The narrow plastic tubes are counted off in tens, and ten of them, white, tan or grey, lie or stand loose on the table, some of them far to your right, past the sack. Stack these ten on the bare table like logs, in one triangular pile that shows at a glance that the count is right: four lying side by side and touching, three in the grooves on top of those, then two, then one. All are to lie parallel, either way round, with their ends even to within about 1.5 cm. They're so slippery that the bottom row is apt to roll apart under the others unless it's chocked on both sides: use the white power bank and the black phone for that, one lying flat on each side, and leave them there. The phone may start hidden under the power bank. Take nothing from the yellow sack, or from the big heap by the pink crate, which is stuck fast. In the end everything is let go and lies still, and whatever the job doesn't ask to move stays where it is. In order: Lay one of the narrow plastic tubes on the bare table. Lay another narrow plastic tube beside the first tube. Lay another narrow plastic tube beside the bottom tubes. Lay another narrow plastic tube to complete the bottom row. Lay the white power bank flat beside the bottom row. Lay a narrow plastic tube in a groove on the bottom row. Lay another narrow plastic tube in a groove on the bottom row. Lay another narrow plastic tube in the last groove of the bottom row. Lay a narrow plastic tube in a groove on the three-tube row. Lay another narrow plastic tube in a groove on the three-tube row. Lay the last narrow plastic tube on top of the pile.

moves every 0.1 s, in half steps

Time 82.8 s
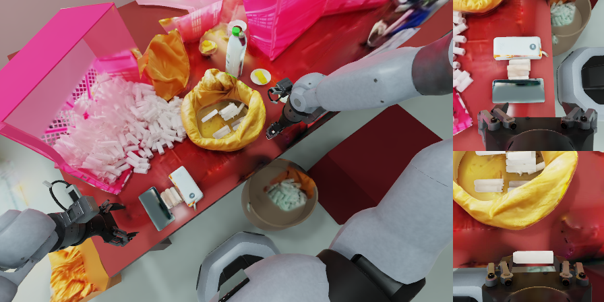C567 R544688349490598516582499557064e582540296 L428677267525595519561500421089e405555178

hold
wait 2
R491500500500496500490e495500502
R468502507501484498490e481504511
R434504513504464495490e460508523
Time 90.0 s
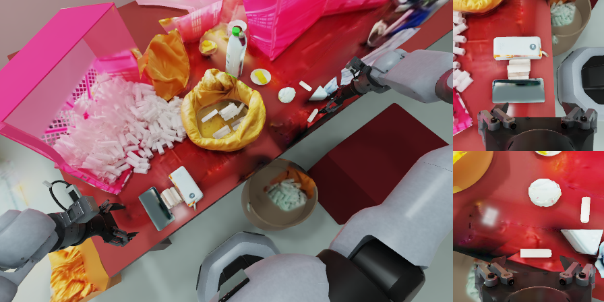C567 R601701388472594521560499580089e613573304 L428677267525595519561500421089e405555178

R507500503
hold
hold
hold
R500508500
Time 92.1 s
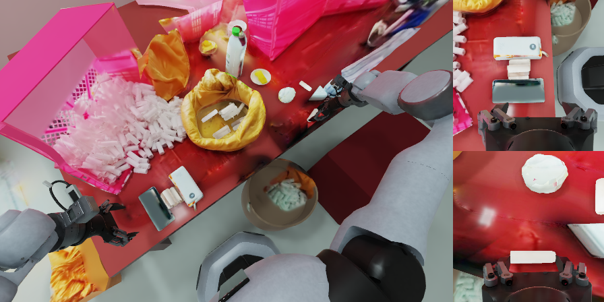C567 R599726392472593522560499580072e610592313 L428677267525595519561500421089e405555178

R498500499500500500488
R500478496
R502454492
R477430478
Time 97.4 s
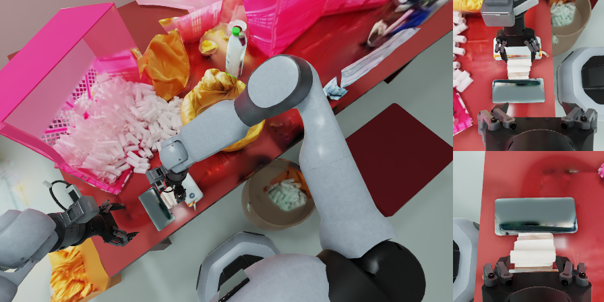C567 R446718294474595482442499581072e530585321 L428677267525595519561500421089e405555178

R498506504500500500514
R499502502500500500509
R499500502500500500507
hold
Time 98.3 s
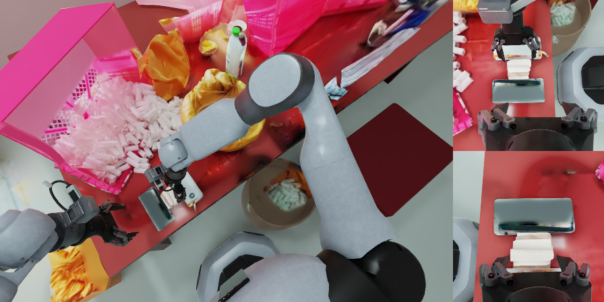C567 R447714295474595483442499581080e532582320 L428677267525595519561500421089e405555178

R528430491
R541424488
R549426485e550426484
R540446486e534436480
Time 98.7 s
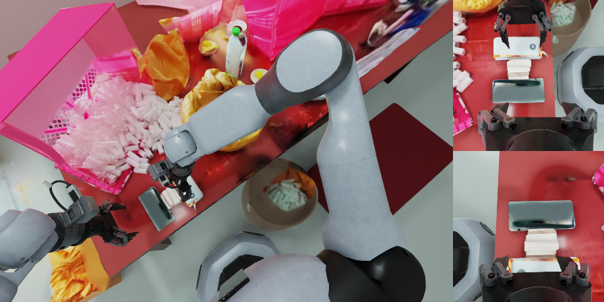C567 R454700293473595482442499581080e540571319 L428677267525595519561500421089e405555178

R530464492
R518484495
R505494498
hold
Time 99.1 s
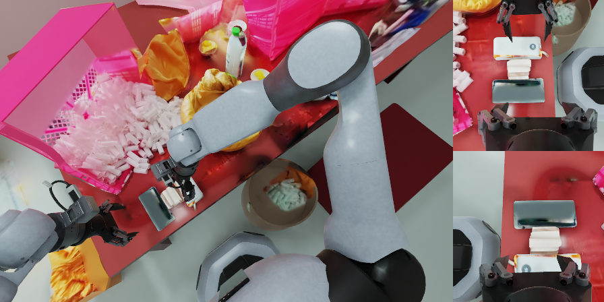C567 R457697293474595482441499581080e543566318 L428677267525595519561500421089e405555178

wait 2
R509496518503498499500e510492498
R535486567511496496500e526474492
R569466634519494493500e549452481
R608446688527494486500e567434470
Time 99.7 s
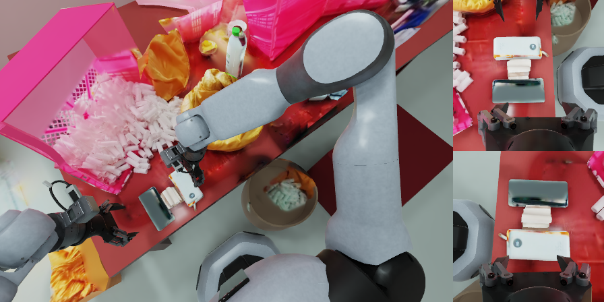C567 R468693310479597489437495578080e550560315 L428677267525595519561500421089e405555178

R651426715533494478500e580430462
R686408714531496472500e588432455
R706400690526502468500e589440451
R707402655522506468500e579454453
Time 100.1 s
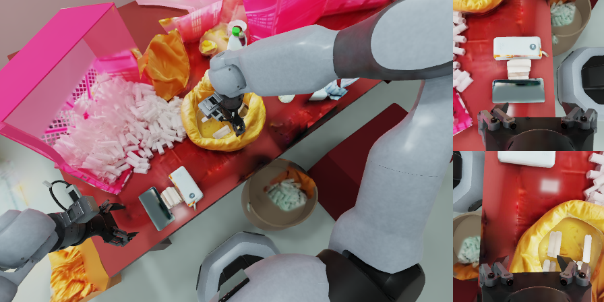C567 R507676349501600508433495574080e565548307 L428677267525595519561500421089e405555178

R673418606516508475500e564466462
R611446559510506483500e541482475
R543478522503502493500e515494492
R506496505
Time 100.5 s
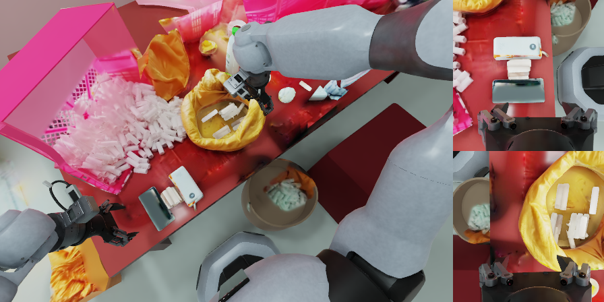C567 R526667360512598514435497576080e573544302 L428677267525595519561500421089e405555178

hold
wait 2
R502506514e501508507
R507524550504500500500e495524524
R518550597512500499500e489550546
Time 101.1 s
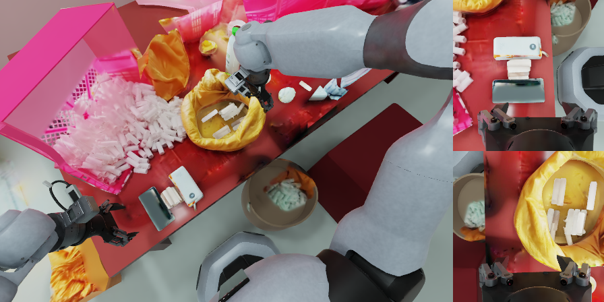C567 R527670368512598517435495576080e572548306 L428677267525595519561500421089e405555178

R537576637516500494500e485574564
R564598659518500491500e486598573
R596614671522500486500e490616573
R635622668523502480500e498628565
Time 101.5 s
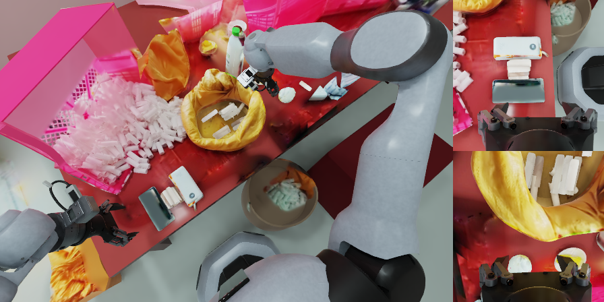C567 R543690400520593531433490573080e570567319 L428677267525595519561500421089e405555178

R666620649520502476500e506632554
R686610626517500473500e514628540
R694590600516500470500e518618526
R679566571514500471500e519598516
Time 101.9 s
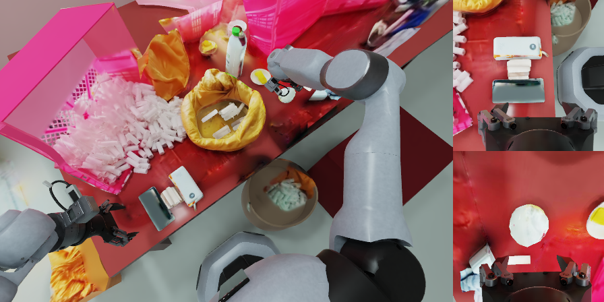C567 R580711424538582543430495571080e573591327 L428677267525595519561500421089e405555178

R642544545508498477500e517574506
R586522525504498486500e512544503
R532506511503500495500e504518500
R502500505
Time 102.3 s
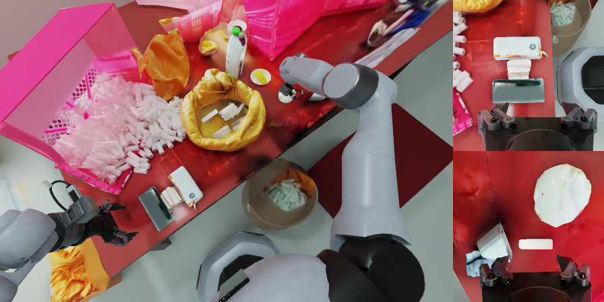C567 R596716428544578545429499571080e575600328 L428677267525595519561500421089e405555178

R496498503
R498498504
R498500504
hold
R496500503
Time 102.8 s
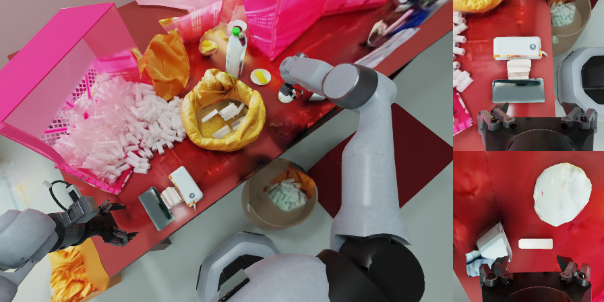C567 R596716429544577545429499571080e575600328 L428677267525595519561500421089e405555178

R495498502
R495498502
R495500502
R496500500
R496500500
R496500500
R496500503
R496500503
R497498501
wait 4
R498506504
R500512504
R503526508
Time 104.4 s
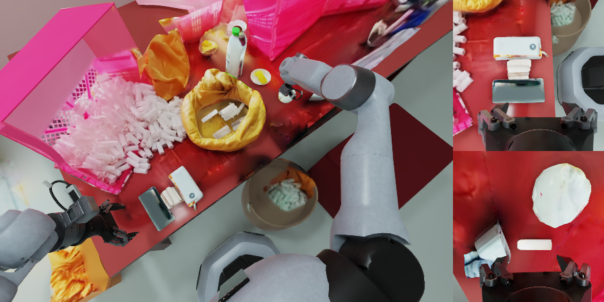C567 R596717429544577545429499571080e574602328 L428677267525595519561500421089e405555178

R506536512500502500500
R509540513
R509538513
R508526511
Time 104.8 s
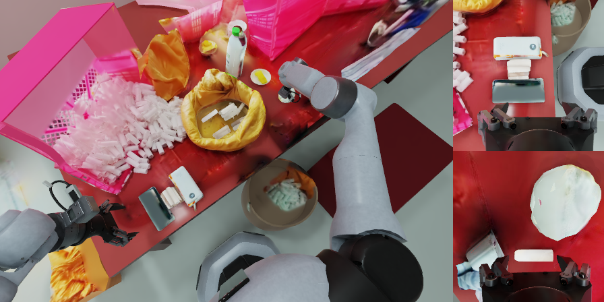C567 R597725431545577545430499571080e571611328 L428677267525595519561500421089e405555178

R504518506
R500508504502502501471
R499504502500502500471
R499500502500500500479
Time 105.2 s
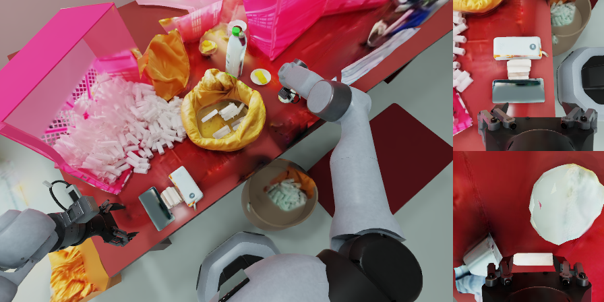C567 R598727432545577545430499571064e570614328 L428677267525595519561500421089e405555178

R498500499499500502488
R498500499499500502488
R503500499500500500488
R500478491
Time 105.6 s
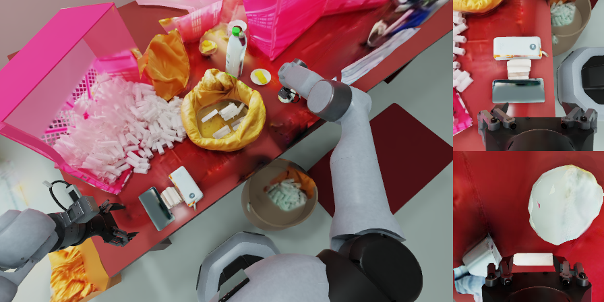C567 R597726432545577545430499571064e571611328 L428677267525595519561500421089e405555178

R497456483
R495428458
R492416432
R491432434
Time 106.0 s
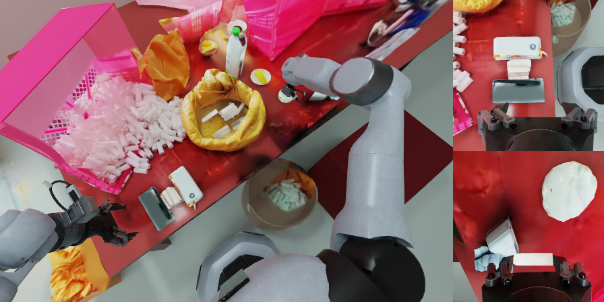C567 R597711424545577546430499571064e579594326 L428677267525595519561500421089e405555178

R487454448
R494478471
R499496488
R502502496
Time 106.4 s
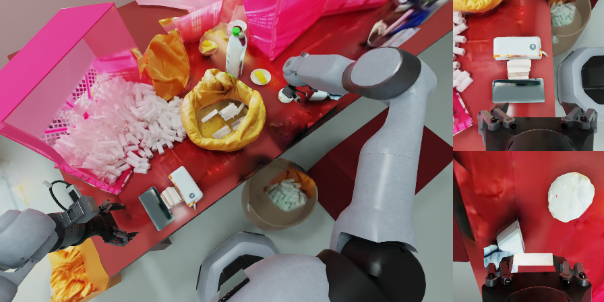C567 R596707419544577545430499571064e584587324 L428677267525595519561500421089e405555178

hold
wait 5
R482496496500502504490e498494499
R433486482497502512490e488476497
R366466461492502523490e475450493
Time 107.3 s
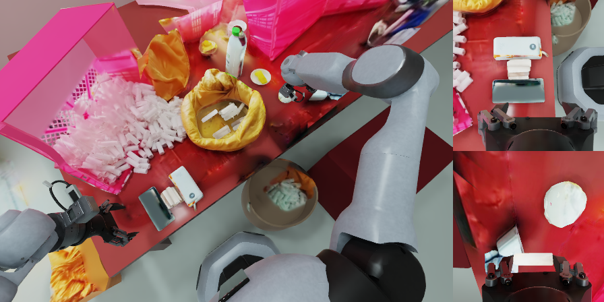C567 R588705415541581542432497573064e582583323 L428677267525595519561500421089e405555178

R308442438488502530490e462424487
R286420410486502533490e461406475
R285404379481500531490e463394461
R305392351478498527490e467388449
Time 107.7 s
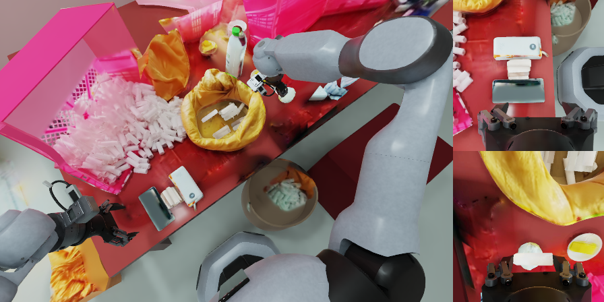C567 R546688394522593530435491576064e575565318 L428677267525595519561500421089e405555178

R336390336479496521490e474390437
R377398334478496514490e481400433
R415416347481498508490e487418434
R448438380487500505490e493438446
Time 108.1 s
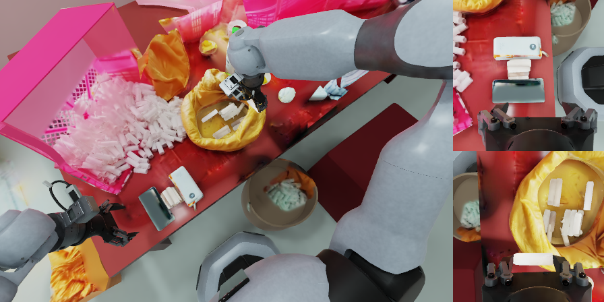C567 R523669363512598516436495577064e571547306 L428677267525595519561500421089e405555178

R474464424492500503490e495462464
R490486469e499484484
R499498493
hold
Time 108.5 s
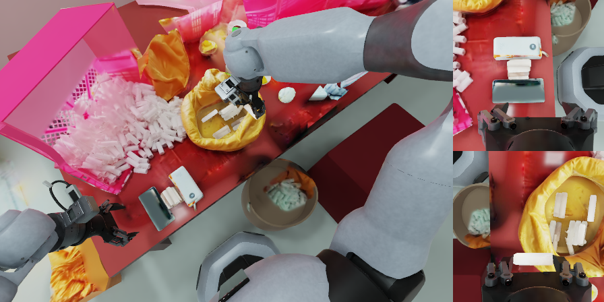C567 R521666356512598514436496577064e571543302 L428677267525595519561500421089e405555178

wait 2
R477510492498498504490e488504506
R421538471495496511490e464516520
R349572440491494520490e430536540
R297600400485494528490e405556552
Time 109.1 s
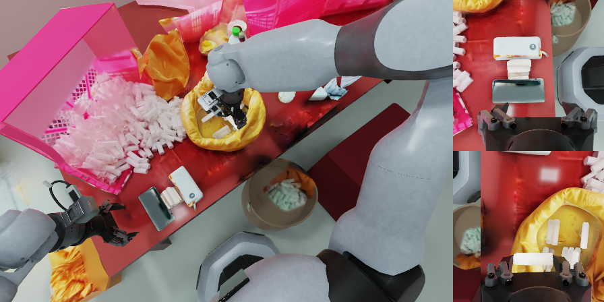C567 R499677347500600509435493576064e561548307 L428677267525595519561500421089e405555178

R276618357478496532490e392576555
R279620321474500532490e388594554
R303610299469504528490e397606544
R343588304468508520490e411604533
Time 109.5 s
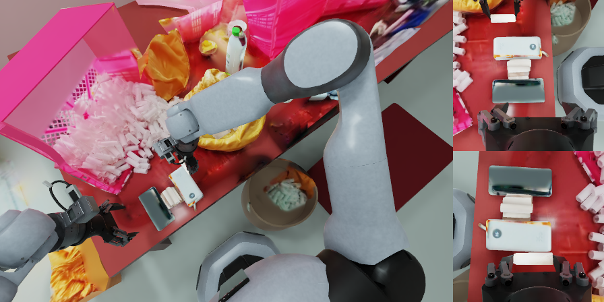C567 R457699311479597491439494579064e541566317 L428677267525595519561500421089e405555178

R385560335473508516490e432588521
R434532396482504509490e462556511
R474512461494502504490e485524504
R491502496
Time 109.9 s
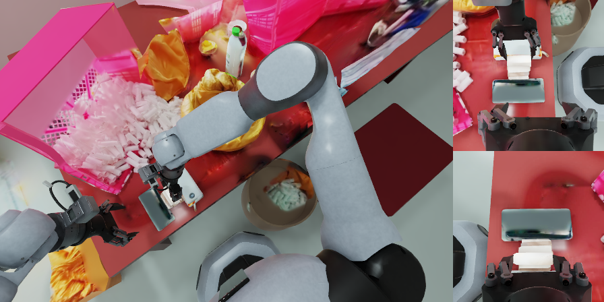C567 R446705293474595482441499581064e532576319 L428677267525595519561500421089e405555178

R495498502
R495498502
R496498503
R496498503
R497498501
R497498501
R497498501
R497498501
R497498501
hold
R493510501
R491522500
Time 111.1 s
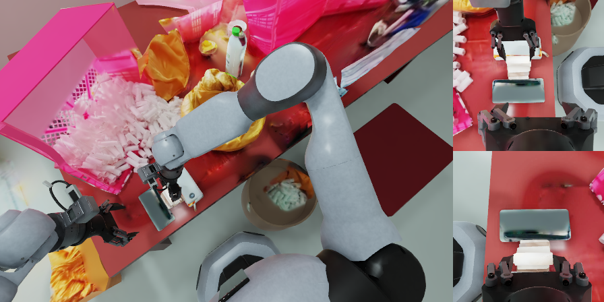C567 R445706293474595482441499581064e532577319 L428677267525595519561500421089e405555178

R490536498
R491544500
R496536503
R498522504
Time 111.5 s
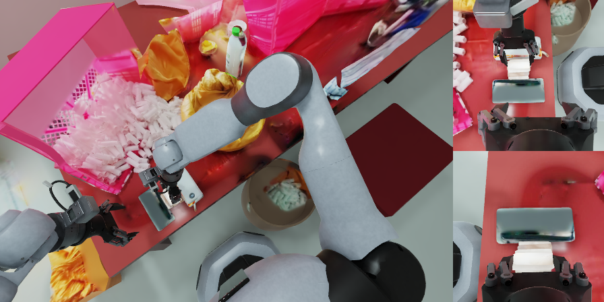C567 R443713292474595482441499581064e529582320 L428677267525595519561500421089e405555178

R498510504500500500514
R499504502500500500509
R501502503500500500506
hold
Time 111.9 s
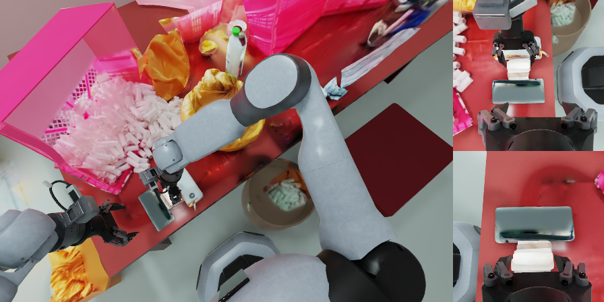C567 R443714293473595482442499581072e529582320 L428677267525595519561500421089e405555178

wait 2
R504478502
R505456503
R528426511502500501506
R553410514500500500506
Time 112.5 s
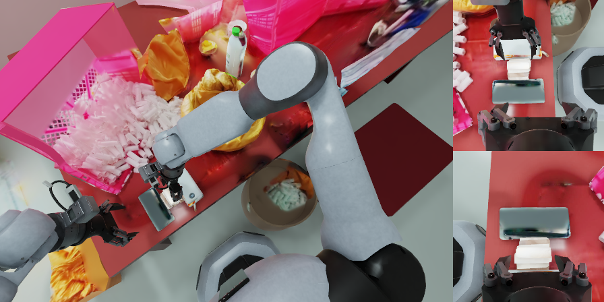C567 R447703294473595482442499581075e535575319 L428677267525595519561500421089e405555178

R570406520500500500513e578410484
R576412522500498500510e579410473
R565432517500500500510
R548450516502500501506
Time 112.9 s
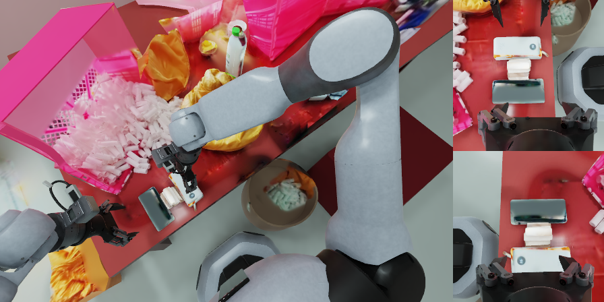C567 R460687299473595482442499581088e549560316 L428677267525595519561500421089e405555178

R527476504e520470485
R509492500e501484489
R504502497
hold
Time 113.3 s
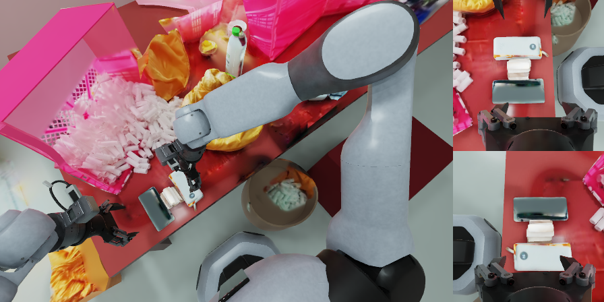C567 R462685299473595482441499581089e552557314 L428677267525595519561500421089e405555178

hold
hold
hold
hold
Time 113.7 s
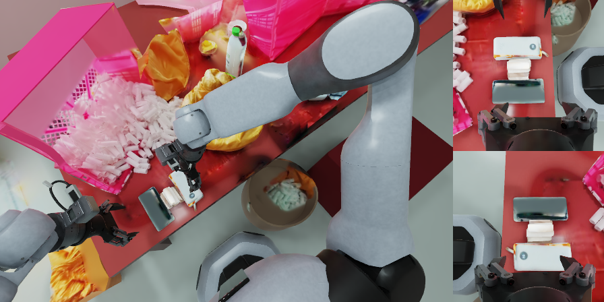C567 R462685299473595482441499581089e552557314 L428677267525595519561500421089e405555178

hold
hold
hold
hold
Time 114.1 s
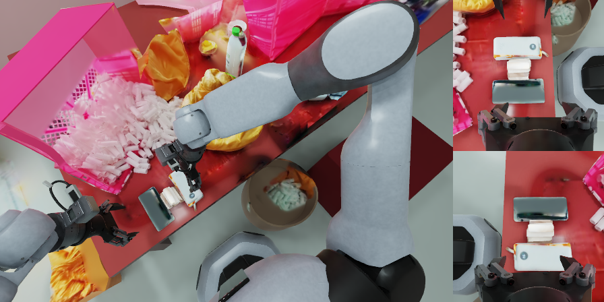C567 R462685299473595482441499581089e552557314 L428677267525595519561500421089e405555178

hold
hold
hold
hold
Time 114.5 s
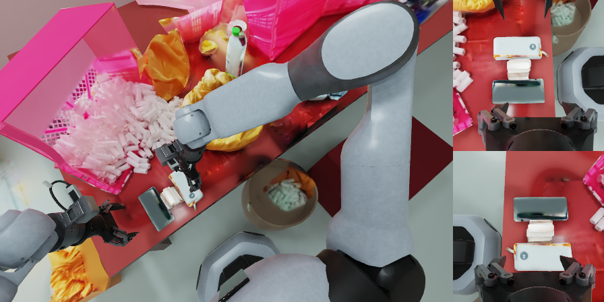C567 R462685299473595482441499581089e552557314 L428677267525595519561500421089e405555178

done
